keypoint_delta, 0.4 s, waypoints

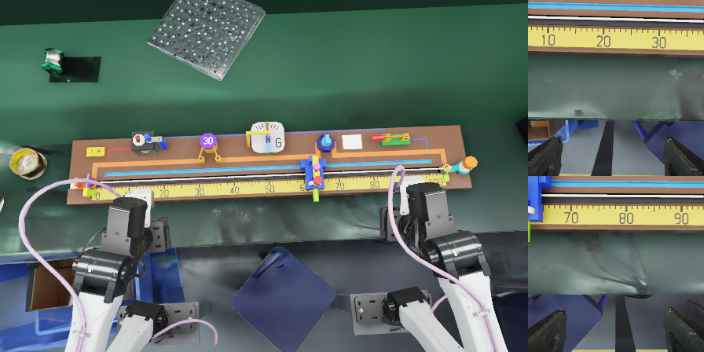R 299 854 151, -2 91 42, 100 -1 6, 61. L -257 851 125, -2 90 44, 100 -1 6, 60. Camera 1084, 0 96 27, 100 0 0

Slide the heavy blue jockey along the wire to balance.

R500500501504500500495500499 L500502498494502496503501496
